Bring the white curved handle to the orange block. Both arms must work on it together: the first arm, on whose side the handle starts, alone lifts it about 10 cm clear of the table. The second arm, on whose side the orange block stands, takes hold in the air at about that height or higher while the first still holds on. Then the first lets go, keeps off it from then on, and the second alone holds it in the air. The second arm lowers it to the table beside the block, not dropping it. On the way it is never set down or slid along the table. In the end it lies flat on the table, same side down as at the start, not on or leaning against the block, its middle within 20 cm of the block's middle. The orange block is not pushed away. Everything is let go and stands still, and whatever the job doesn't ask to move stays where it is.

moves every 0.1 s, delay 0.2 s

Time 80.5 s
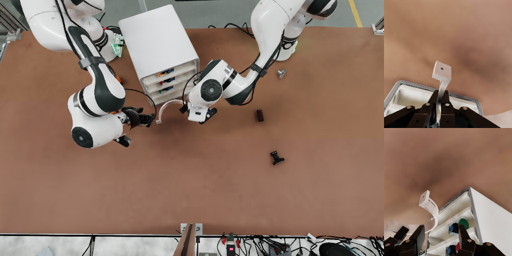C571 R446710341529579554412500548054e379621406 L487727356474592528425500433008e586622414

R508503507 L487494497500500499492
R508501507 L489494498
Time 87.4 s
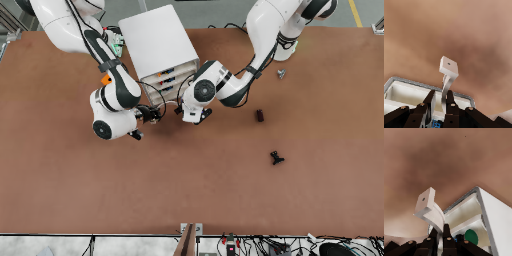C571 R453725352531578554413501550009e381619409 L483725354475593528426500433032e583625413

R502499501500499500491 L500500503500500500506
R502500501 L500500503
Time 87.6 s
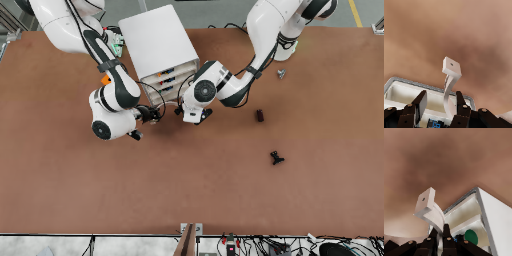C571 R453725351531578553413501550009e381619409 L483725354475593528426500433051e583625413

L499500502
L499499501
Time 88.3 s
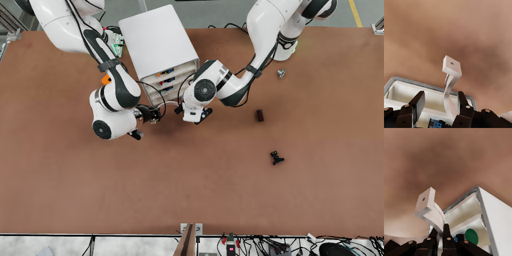C571 R453725352531578554413501550009e381619409 L483725355475593528426500433051e583625413

L501478499
L506465499
L512455500
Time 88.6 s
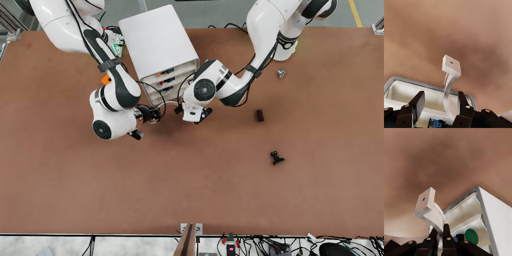C571 R453725352531578554413501550009e381619409 L483724355474593527426499433051e584624414

L515456500
R492500493 L524458500
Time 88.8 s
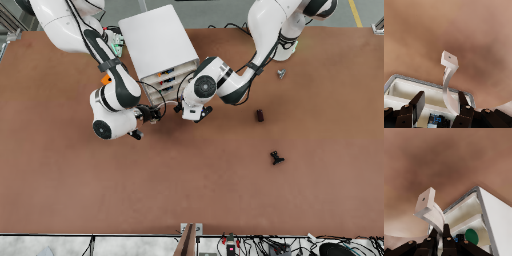C571 R453725352531578554413501549009e381619409 L483718355474593527425498434051e585622415

R484500487 L531463500
R480500484 L533470501
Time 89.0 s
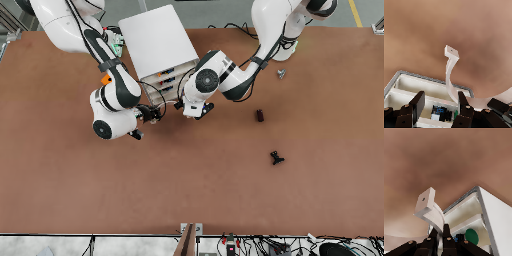C571 R453725352531578554413501549009e381619409 L485711355474593526425498434051e587619417

R469501481 L538476502
R460503480 L540480503
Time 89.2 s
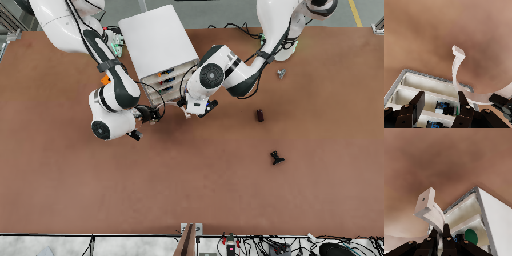C571 R451725350531579553414500550009e380619409 L490706354475593526426499433051e589616419

R453504479 L542482504
R449505483500497501491 L541485505
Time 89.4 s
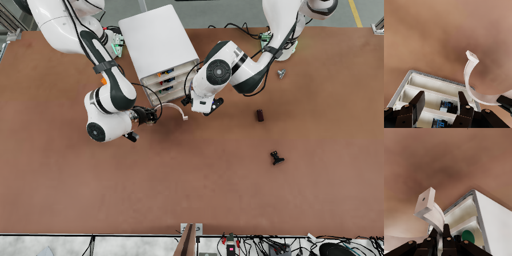C571 R447724348532579553414501551009e379619409 L495703354476593526426499432051e592613421

R448505488500497501491 L538488505502501501500
R449505493500497501491 L535490506502502501500
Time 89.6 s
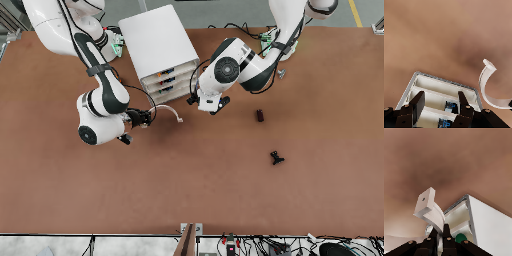C571 R439724345532579553414500551009e377619408 L501701354476594526427500432051e595611423

R449504500 L528492506502502502500
R447504506 L523494505503502502500
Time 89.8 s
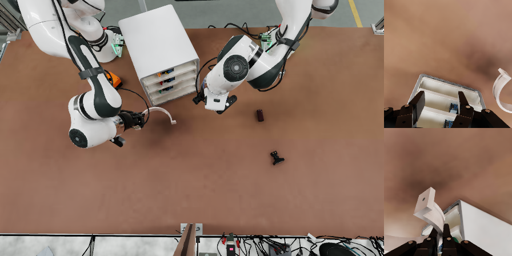C571 R432725343531579553413500550009e375619407 L506699354476594526427500432051e598608425

R446503512 L519495504503501502500
R446502519 L513496503502501502500
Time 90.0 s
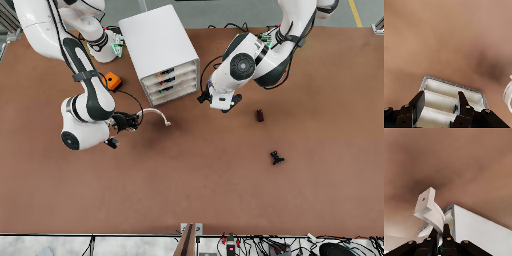C571 R426725342531579554413500550009e373619407 L510699355477594526427500432051e599607427

R446500524 L507496503502502503500
R447500527 L503496502502502503500
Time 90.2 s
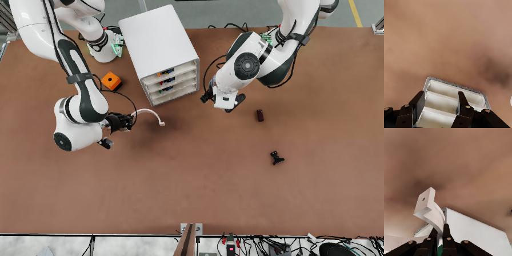C571 R419726343531578554413500550009e371618408 L512699355477594526427501432051e600606428

R448501531 L501496501502502503500
R450503532499497501491 L501496501502501503500
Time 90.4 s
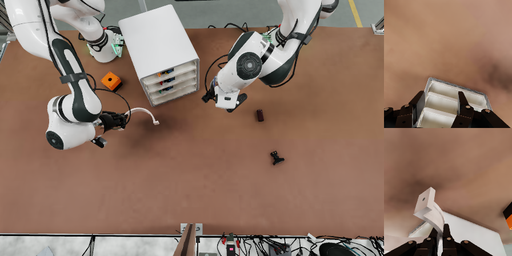C571 R411727345531578554413499550009e369616410 L513699355477594526427501432051e601606428

R451504533 L501496500502501503500
R453507534 L502497500
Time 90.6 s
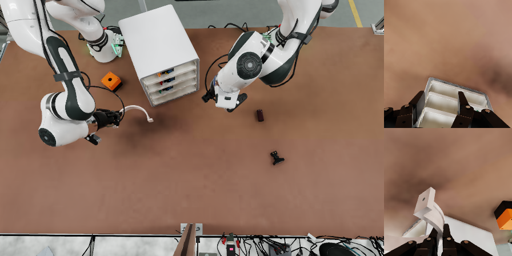C571 R404727349530578555413499549009e367613412 L512698355476593526426500432051e601606428

R455510535 L502498500
R456511536 L501498501
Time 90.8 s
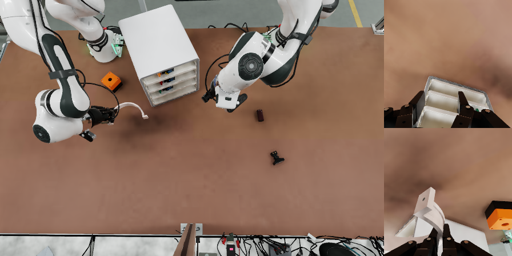C571 R398727353530577556413498549009e365611414 L513698355475593527426500433051e601606428

R458515538
R460518539498498500491
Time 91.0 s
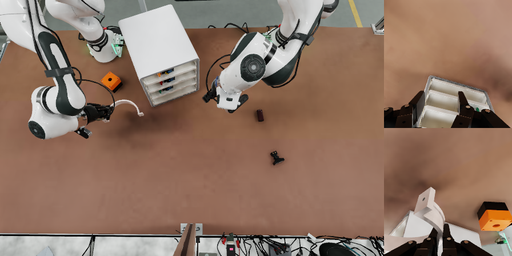C571 R392729357530577556413498548009e364609417 L513698355475593528426500433051e601606428

R462521539498498501491
R468528536497498501491
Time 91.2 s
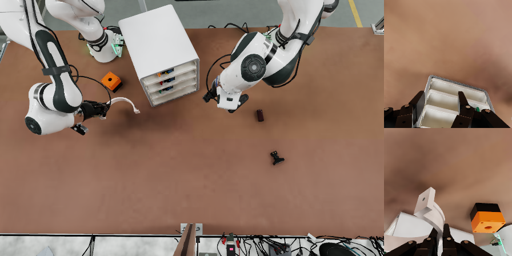C571 R387731362530577556413498548009e363608419 L513697355475593528426500433051e601606428

R473534533497498501491
R477537530497498501491
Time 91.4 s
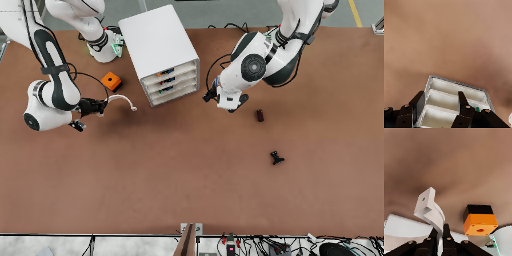C571 R382735367530577556413498549009e362607420 L513697355475593528426500433051e601606428

R482538524498498501491
R485537517
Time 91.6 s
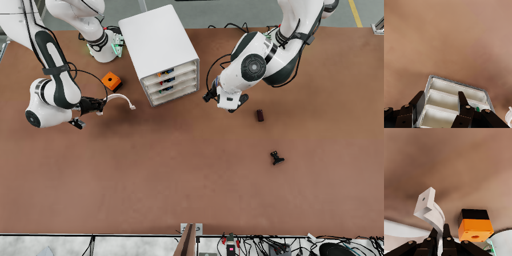C571 R380740371530578556413498549009e361607420 L513697355475593528426500433051e601606428

R488535510
R491528506
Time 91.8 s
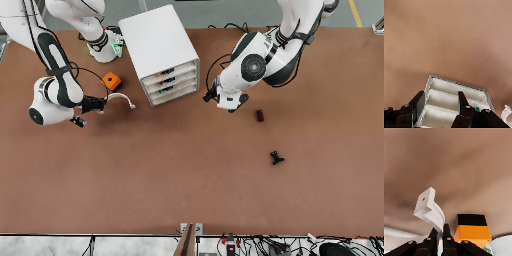C571 R378745374529578555413498549009e361607420 L513697355475593528426500433051e601606428

R492527503
R494524502
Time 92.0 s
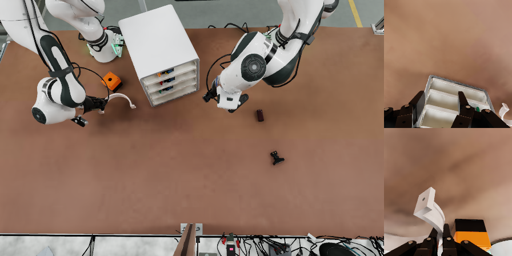C571 R378749375529578555413498548009e361608419 L513697355475593528426500433051e601606428

R495523501
R496521501
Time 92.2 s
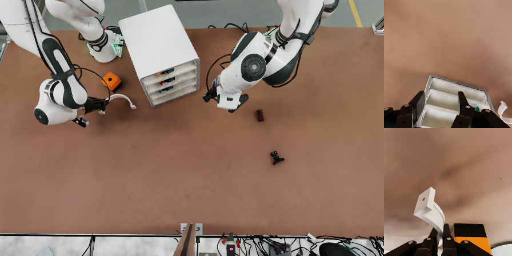C571 R377751375528578555412498548009e361609417 L513697355475593528426500433051e601606428

R496517500
R497516500
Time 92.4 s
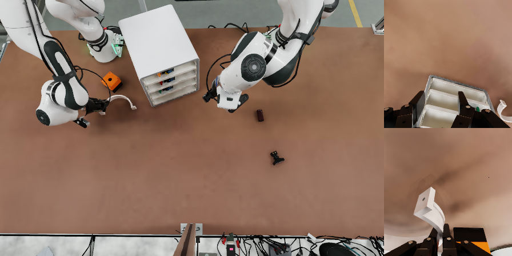C571 R377753375528578555412497548009e361610416 L513697355475593528426500433051e601606428

R498516499
R498517499
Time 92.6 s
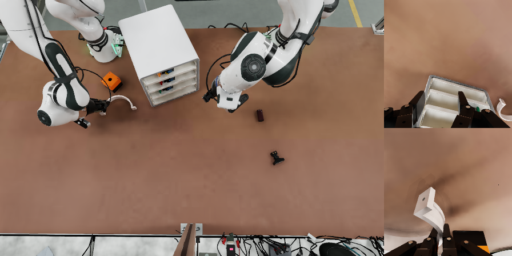C571 R376755375528578556412497548009e361611415 L513697356475593528426500433051e601606428

R499516499
R499514499
